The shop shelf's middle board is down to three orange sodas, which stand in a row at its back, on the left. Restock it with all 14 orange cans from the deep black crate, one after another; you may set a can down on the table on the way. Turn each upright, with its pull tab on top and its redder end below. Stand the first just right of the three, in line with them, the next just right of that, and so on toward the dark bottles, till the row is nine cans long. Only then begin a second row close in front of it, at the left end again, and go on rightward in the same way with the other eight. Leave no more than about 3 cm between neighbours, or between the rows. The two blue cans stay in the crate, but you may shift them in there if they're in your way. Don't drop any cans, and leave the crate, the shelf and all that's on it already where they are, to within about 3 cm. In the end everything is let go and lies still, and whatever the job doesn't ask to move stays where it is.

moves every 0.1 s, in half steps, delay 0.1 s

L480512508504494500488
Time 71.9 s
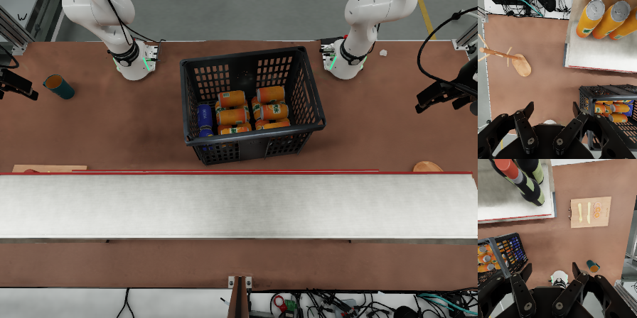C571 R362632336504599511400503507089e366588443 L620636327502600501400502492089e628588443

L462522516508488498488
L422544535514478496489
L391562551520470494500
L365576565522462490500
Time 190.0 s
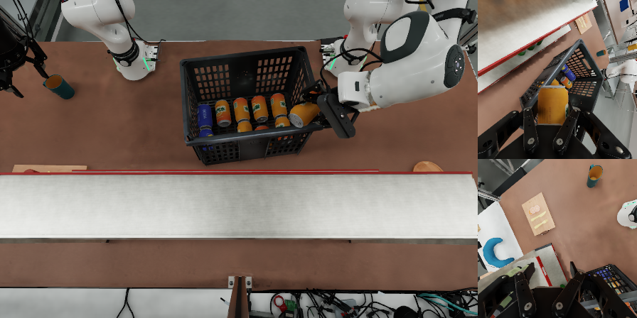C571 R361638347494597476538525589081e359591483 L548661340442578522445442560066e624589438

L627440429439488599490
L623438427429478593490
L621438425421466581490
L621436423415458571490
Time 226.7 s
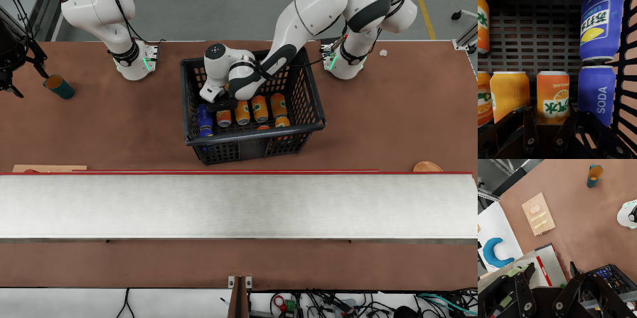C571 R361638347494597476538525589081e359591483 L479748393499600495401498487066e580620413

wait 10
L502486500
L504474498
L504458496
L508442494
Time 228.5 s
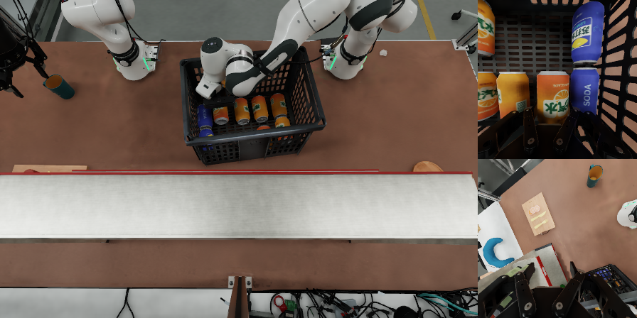C571 R361638347494597476538525589081e359591483 L476739392498600494401497487066e582618413

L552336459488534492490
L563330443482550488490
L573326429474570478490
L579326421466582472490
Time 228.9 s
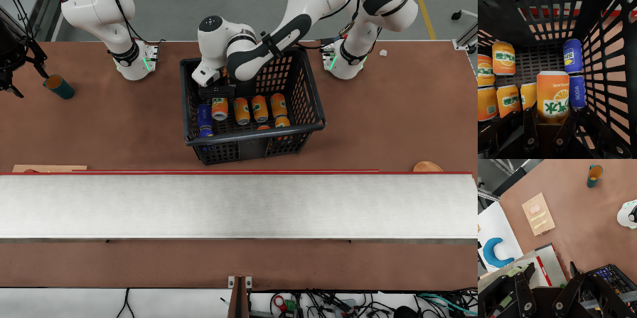C571 R361638347494597476538525589081e359591483 L479717384499599487400499503066e589609418

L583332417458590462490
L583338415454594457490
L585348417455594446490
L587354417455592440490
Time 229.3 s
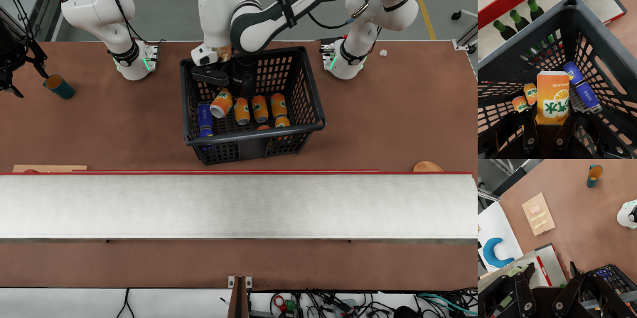C571 R361638347494597476538525589081e359591483 L487693371505594465413521544066e596601425

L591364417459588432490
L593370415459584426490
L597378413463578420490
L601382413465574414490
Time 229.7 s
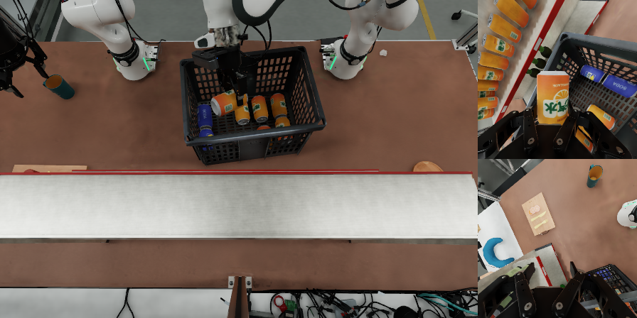C571 R361638347494597476538525589081e359591483 L496674356512580442451556567066e600597431

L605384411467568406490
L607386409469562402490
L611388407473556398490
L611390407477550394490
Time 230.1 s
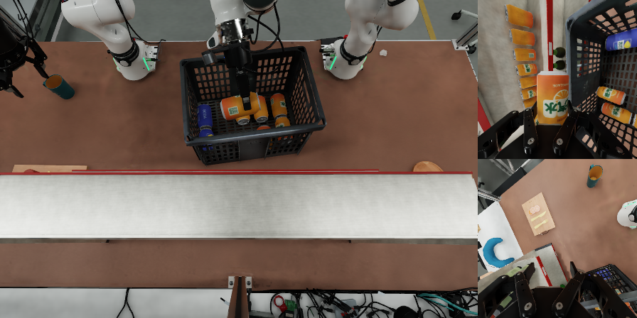C571 R361638347494597476538525589081e359591483 L506658341519561423506577563066e604594434

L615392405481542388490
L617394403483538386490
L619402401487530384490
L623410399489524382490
